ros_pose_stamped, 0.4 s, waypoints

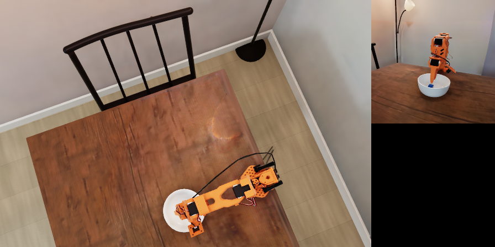R 242 -2 59, 11 -2 -99, -99 -1 -11, 35. Camera 229 -25 1198, -8 -20 -98, -93 36 0
pose: {position: {x: 0.2416, y: -0.0021, z: 0.0590}, orientation: {x: -0.707, y: 0.704, z: -0.046, w: 0.034}}
gripper: {position: 0.0347}

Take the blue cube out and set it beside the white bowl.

pose: {position: {x: 0.2425, y: 0.0061, z: 0.0610}, orientation: {x: -0.718, y: 0.696, z: -0.020, w: 0.009}}
gripper: {position: 0.0381}
